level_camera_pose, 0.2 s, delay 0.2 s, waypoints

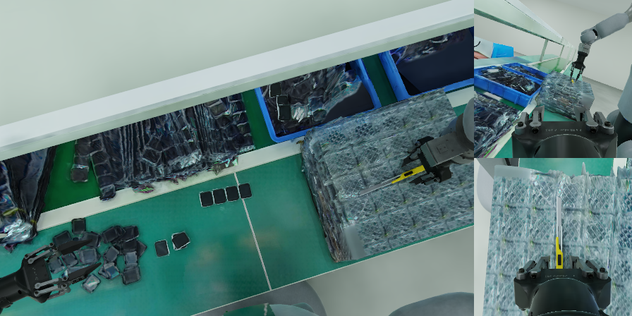R 369 965 221, -13 99 -6, -38 0 93, 34. L -273 874 48, 89 16 43, 46 -32 -83, 51. Camera 1157, 0 97 26, 100 0 0
R592741305487599494462500593034 L432719262589516543546468417051

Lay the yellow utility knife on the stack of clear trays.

R594728306487599494461500592036 L432719262589516543546468417052
